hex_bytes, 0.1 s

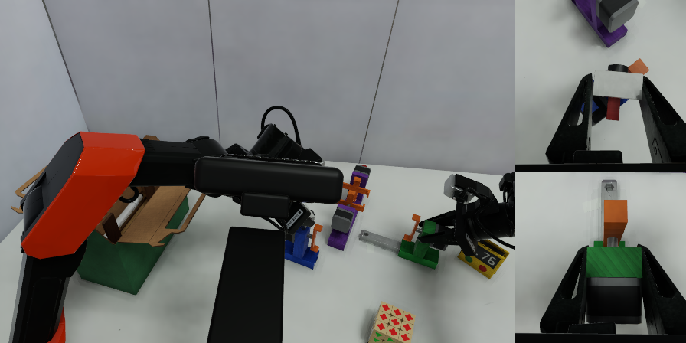R 337 515 449, -69 63 35, 45 -1 89, 36. L 82 464 445, 61 73 31, 46 -1 -89, 34. Camera 593, 0 63 78, 100 0 0

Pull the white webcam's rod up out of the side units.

7FD8158047DA81C7D8FFF7F18018067F27ED810FFF
